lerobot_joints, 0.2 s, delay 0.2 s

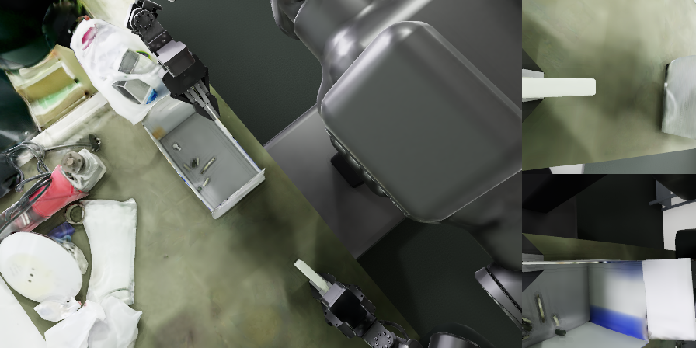R joints 93 -62 -57 -131 -28 -11 58, 162 -269 125, -3 77 -64, 100 0 -4, 3. L joints 20 79 -21 -146 26 34 -24, 205 141 42, 9 -61 -79, -99 -14 0, 14. Camera 237 -16 871, -10 -12 -99, -78 63 0
{"right_j1.pos": 92.7, "right_j2.pos": -61.6, "right_j3.pos": -56.6, "right_j4.pos": -131.1, "right_j5.pos": -27.6, "right_j6.pos": -11.0, "right_j7.pos": 57.6, "right_grip.pos": 3, "left_j1.pos": 19.8, "left_j2.pos": 79.3, "left_j3.pos": -21.1, "left_j4.pos": -146.0, "left_j5.pos": 26.1, "left_j6.pos": 34.3, "left_j7.pos": -23.7, "left_grip.pos": 13}

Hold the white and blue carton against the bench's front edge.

{"right_j1.pos": 92.6, "right_j2.pos": -62.6, "right_j3.pos": -55.4, "right_j4.pos": -129.9, "right_j5.pos": -26.8, "right_j6.pos": -11.8, "right_j7.pos": 57.0, "right_grip.pos": 0, "left_j1.pos": 19.8, "left_j2.pos": 79.3, "left_j3.pos": -21.1, "left_j4.pos": -146.0, "left_j5.pos": 26.1, "left_j6.pos": 34.3, "left_j7.pos": -23.7, "left_grip.pos": 0}
